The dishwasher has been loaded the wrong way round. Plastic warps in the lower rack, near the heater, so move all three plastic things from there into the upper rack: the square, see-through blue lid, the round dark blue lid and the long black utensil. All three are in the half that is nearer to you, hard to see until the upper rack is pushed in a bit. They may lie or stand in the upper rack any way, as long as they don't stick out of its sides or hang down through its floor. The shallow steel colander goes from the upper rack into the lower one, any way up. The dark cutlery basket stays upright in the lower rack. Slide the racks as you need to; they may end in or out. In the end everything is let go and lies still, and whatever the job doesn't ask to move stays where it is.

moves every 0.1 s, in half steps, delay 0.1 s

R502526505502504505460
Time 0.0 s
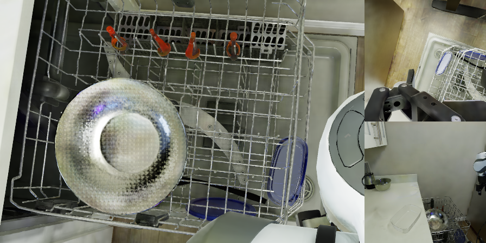C580 R535651235518597481404513477089e500545138

R503552508504508511460
R505580513508512515460
R508596515508514520460
R508598515508514520460
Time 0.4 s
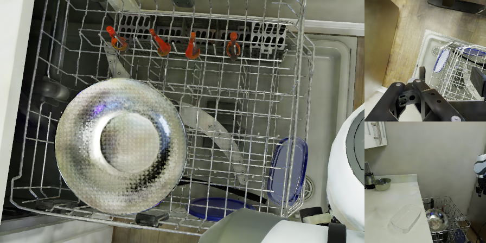C580 R535658236513598483402509481059e501545141

R509598518508514520460
R510598520508514520460
R510600520508512520467
R510572516506508514477
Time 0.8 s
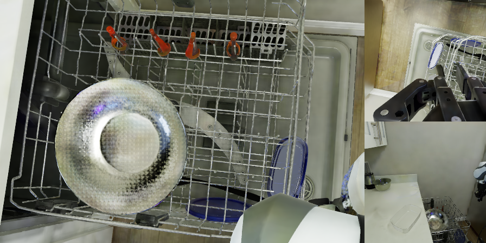C580 R535672238502599486401501490018e503546149

R510574516506508514487
R509576518508508515500
R508588520510510516500
R511570514506506512500
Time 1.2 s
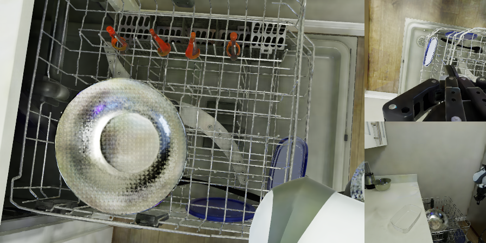C580 R536684240494599489400494495000e505548158

R512576512506506512500
R509580518507508512500
R511588523508508515500
R511570519506506510500
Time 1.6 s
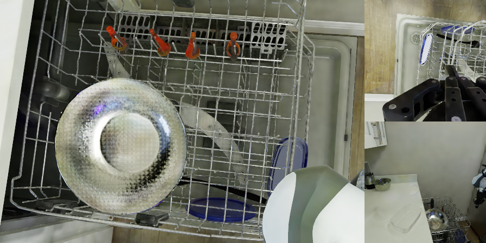C580 R536695241487599493401487500000e506551167

R511574523506506510500
R507580528506506510500
R503590530509506513500
R505572527506504510500
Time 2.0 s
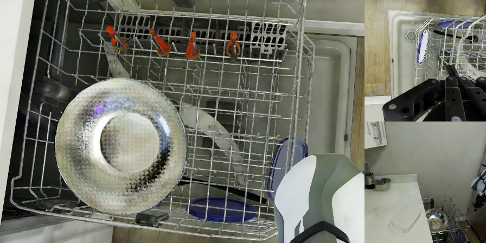C580 R537706242482598496402482504000e509556176

R503578526506504510500
R499582530506504510500
R493590532508506511500
R496572527505504507500
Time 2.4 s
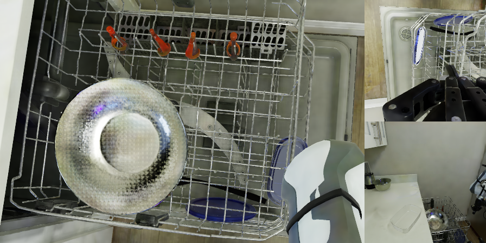C580 R536717244477597498403477507000e512562184

R490576526505504507500
R483578530507504508500
R478574532507504508500
R470576530505502507500
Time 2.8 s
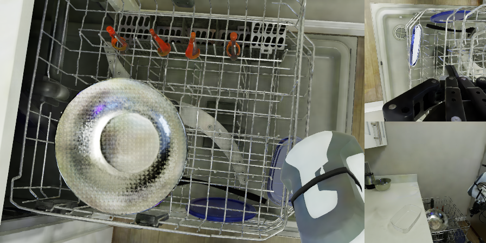C580 R533727245473596500404473509000e515569191

R463576531506502505500
R459564529507502503500
R458552527505502503500
R463532522
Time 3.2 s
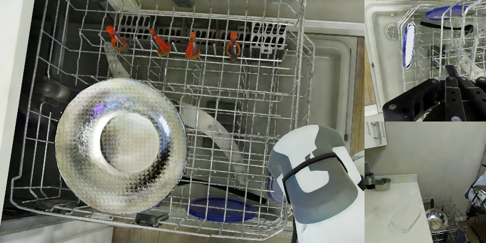C580 R527737248471596502405471511000e518576197

R467516522
R471506519
R469500518
R456500517
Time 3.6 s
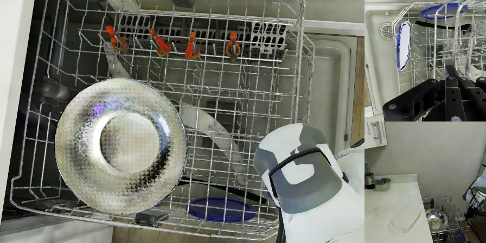C580 R522741249471596502405471511000e517578199

R443498517
R428498516
R416496517
R403496518
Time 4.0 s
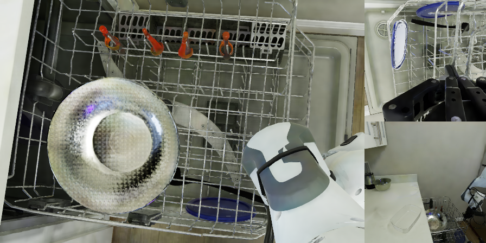C580 R517741250471596503405470510000e516579200

R392496517
R385496518
R380496518
R408494516
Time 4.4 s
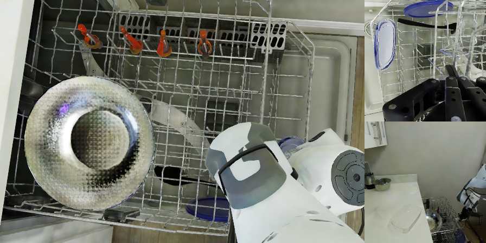C580 R505741252470595503405470509000e511579201

R409494514
R409494514
R430496513
R422496514
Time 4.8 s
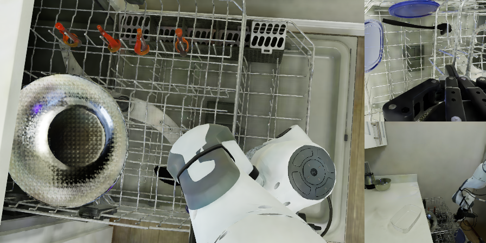C580 R493741253470595503405470509000e506579202

R421496513
R430496513
R430496513
R434496513
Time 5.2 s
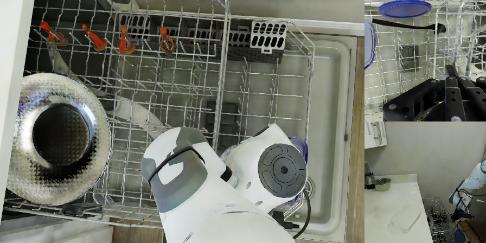C580 R484741254471596503405471509000e502579203

R440496513
R452498512
R456498512
R461498512
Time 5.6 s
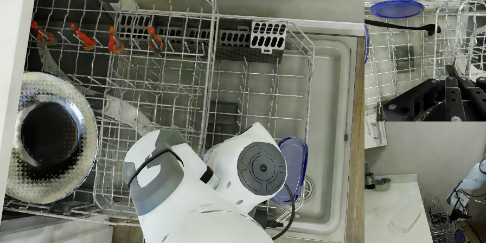C580 R478741254471596503405471509000e500579203

R463498513
R461498512
R460498514
R458498513
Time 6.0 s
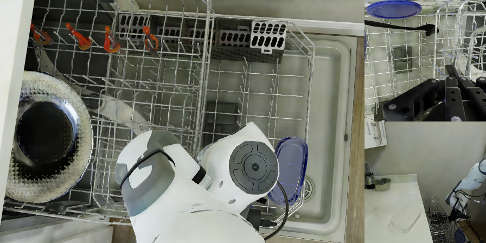C580 R476741254471596503405471509000e498579203

R463498513
R467498513
R474498512
R477498511
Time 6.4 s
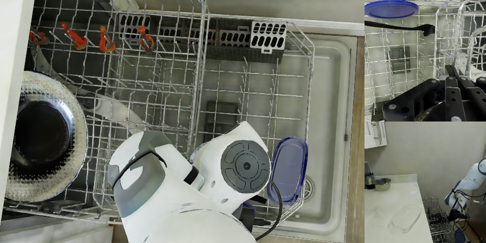C580 R474741255471596502405471509000e497580203

R480498510
R480498510
R481498511
R486498511
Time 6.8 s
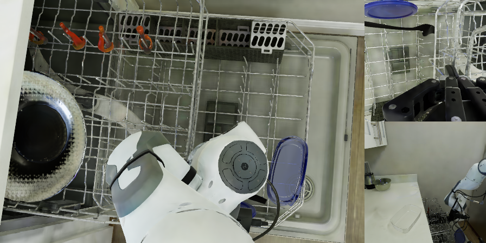C580 R472741255471596503405470510000e497580203

R491498509
R497498505
R503500504
R506500501
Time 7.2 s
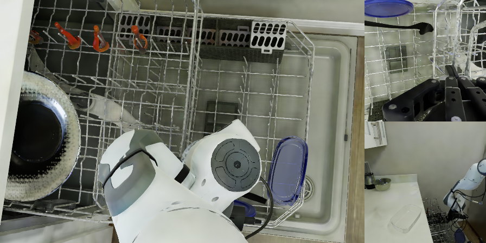C580 R470740256470595504405470510000e496580203

R507500499
R505500498
R506500496
R520480496
R534460494
R525422499499498502500
R512386499497496505500
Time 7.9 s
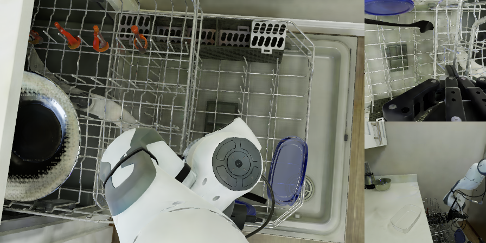C580 R471739258470595505405470511000e496579202

R471368501496492509540
R437362501495490511540
R419390499495488511540
R417418493496488509531
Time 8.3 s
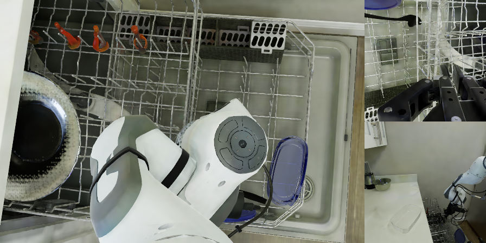C580 R466723263465593505407464509018e495570196

R421446493494488508521
R451470492493492505512
R447482499493492505500
R443488504495492506500
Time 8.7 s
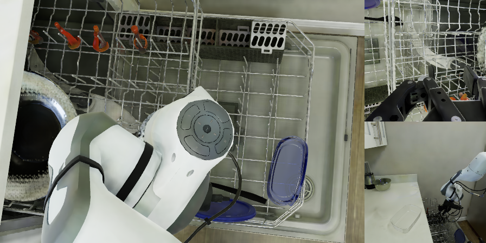C580 R453714264460592503409460505044e491567191

R427490509494490508500
R444496506495492506500
R438510508495492506500
R438520508496492505500
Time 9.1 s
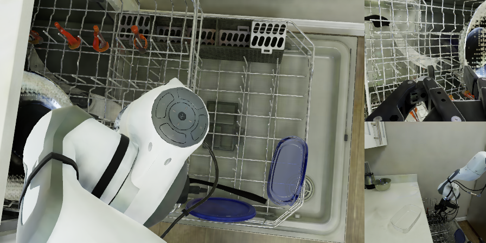C580 R442712266456590501410456503044e489567192

R438526508495492506500
R443530508496494505500
R453532506495496502500
R464532505495496502500
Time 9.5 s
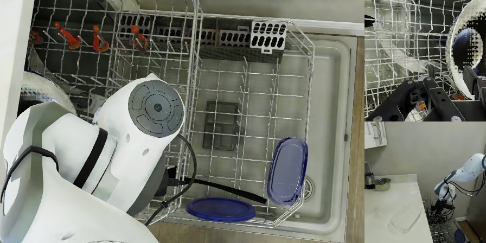C580 R432714268453588499412453501044e487571195

R473530505
R482524505
R490522502
R495522502
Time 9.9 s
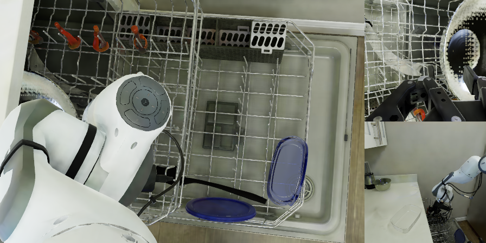C580 R427717269452588498412452501044e485574198

R496522500
R496524500
R494524499
R498520499
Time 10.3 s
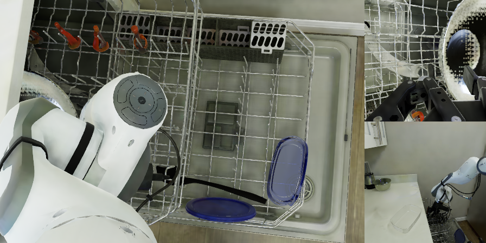C580 R425718269451587497413451501044e484576199

R500516500
R504512500
R507510499
R509510500
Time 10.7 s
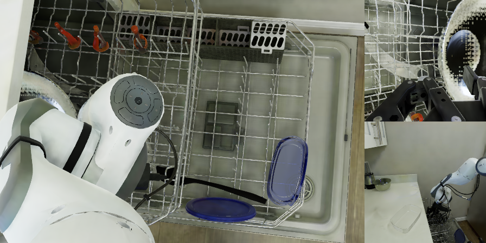C580 R424720269451587497413451501044e484577200

R509510500
R507508499
R507506499
R504504500
R504500500
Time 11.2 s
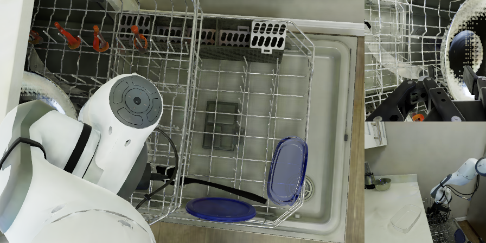C580 R425721269452588497412452501044e484578200

hold
hold
hold
hold
hold
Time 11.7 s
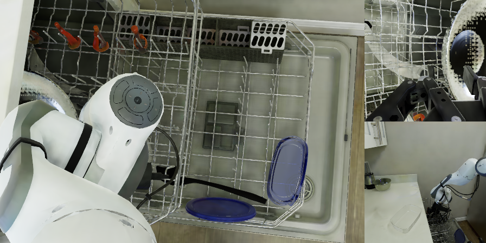C580 R425721269453588497412453501044e484578200

hold
R492514498501498503500
R483530498
R470550497503498504500
R461566499505498503500
R458568500505498503500
R459566502505498504500
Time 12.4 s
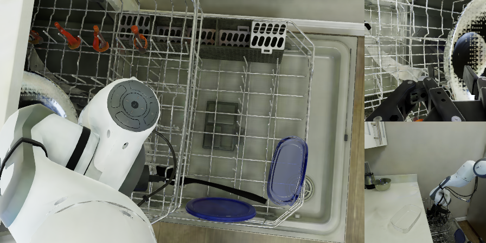C580 R423726268453588497412453501044e483581203

R464554505505498504500
R470542508505498504500
R478526509505498504500
R483512507505498504500
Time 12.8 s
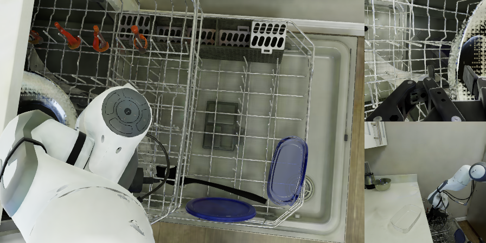C580 R419734267453588497412453501044e481588206

R488504507505498504460
R490500506505498504460
R489500504505498504460
R490502502505498504470
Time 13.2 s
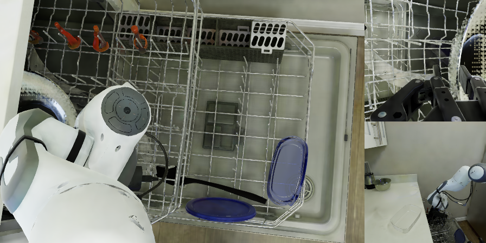C580 R418735268453588497412453500025e481589207

R493502501504500502480
R497504501502500501490
R497498501502500501491
R496494503501500503491
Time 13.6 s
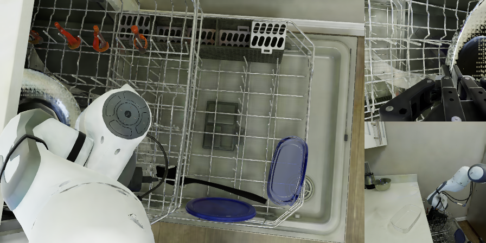C580 R418736268452588498412452499009e481590207

R496494503501500503491
R496494503
R499494502
R499494502
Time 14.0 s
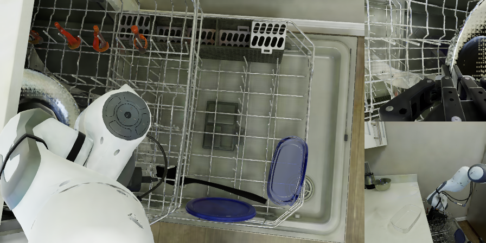C580 R417736268452587498413452499009e481590207

R502496501
R504480500498502499491
R506464501498504499491
R518440500495512497491
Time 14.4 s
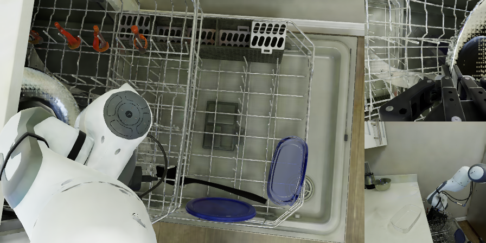C580 R417735269451587499413451499009e481589207

R529418499492518498491
R560402491487528498491
R589394481483532498491
R602406472481530498491
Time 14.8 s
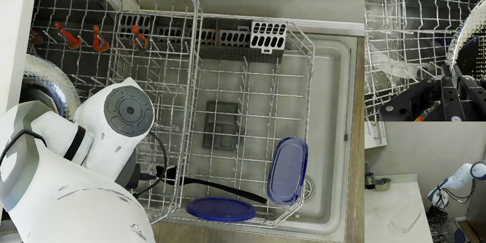C580 R420727272451587503413451507009e483584205

R600424468483526498491
R584442465485520499491
R562458463487516498491
R548468465487514498491
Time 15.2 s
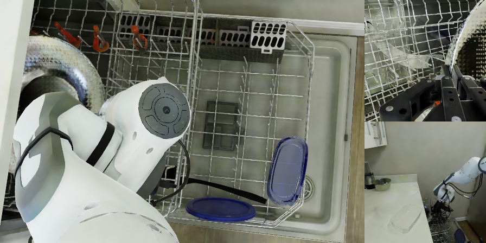C580 R433718272451587505415451519009e488575199

R538472467489512499491
R532474471489510499491
R530474475491508500491
R529474476491508500491
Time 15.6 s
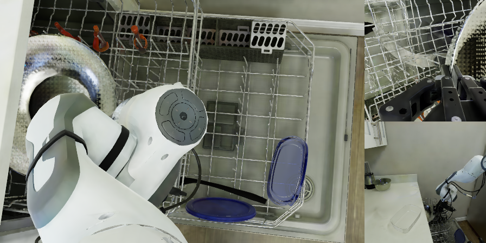C580 R438717271451587505416451523009e490573197

R526476477491508500491
R526476477491508500491
R522476477491506500491
R517478479491506500491
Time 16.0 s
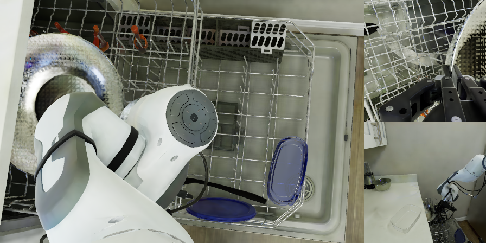C580 R441716271451587505416451525009e491572196

R512480479493504501491
R508480479493504501491
R508482479494504499491
R505482480494504499491
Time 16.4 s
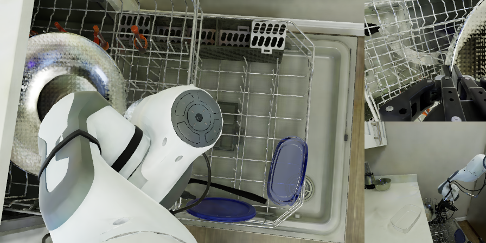C580 R442715270451587505417451526009e492571196

R506482483494504499491
R504486487
R503492493
hold
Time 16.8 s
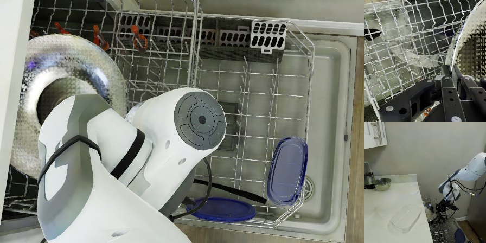C580 R443713268450587504418451529009e492569194

R498506499
R497508501
R498508504
R500506504
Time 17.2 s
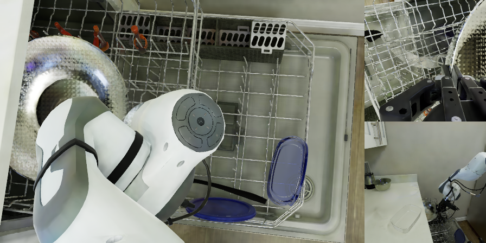C580 R443712267451587503417452530009e491568193

R502506505
R502506505
R500506504
R499506506
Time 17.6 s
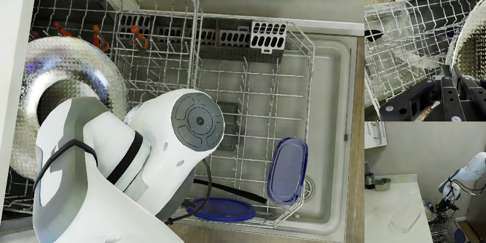C580 R443712267451587503417452529009e491568193

R499506506
R499504506
R499504506
R499502506
R500500504
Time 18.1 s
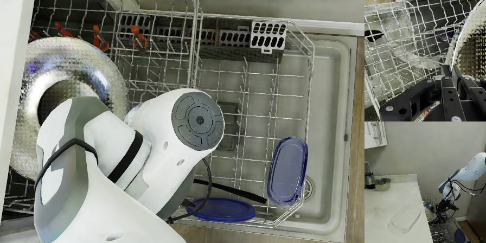C580 R443713267451587503417452529009e491568193

hold
hold
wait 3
R530500497499500497491
R560502496495500496491
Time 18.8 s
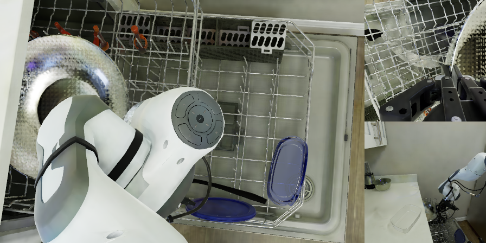C580 R443713268451587503417452529009e492569194

R564502495495500496491
R577504488491504496491
R580504481488504497491
R587506475487506496491
